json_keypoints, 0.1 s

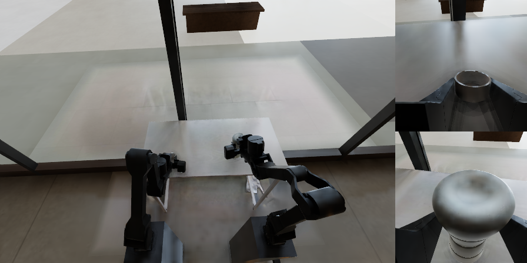R 391 -173 139, 87 18 -47, 19 -98 -3, 55. L 400 173 18, 90 -18 -39, -19 -98 -1, 34. Camera -95 23 845, 63 0 -78, -4 -100 -3
{"right": {"points": [287.1, -194.8, 194.6, 384.0, -136.4, 139.8, 398.2, -209.9, 137.8]}, "left": {"points": [292.0, 194.6, 65.1, 395.1, 146.9, 17.8, 405.6, 200.1, 18.1]}}

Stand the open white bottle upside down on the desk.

{"right": {"points": [287.1, -194.8, 194.6, 384.9, -140.9, 139.7, 397.4, -205.6, 138.0]}, "left": {"points": [292.1, 194.6, 65.1, 396.0, 151.0, 18.0, 404.9, 195.9, 18.2]}}
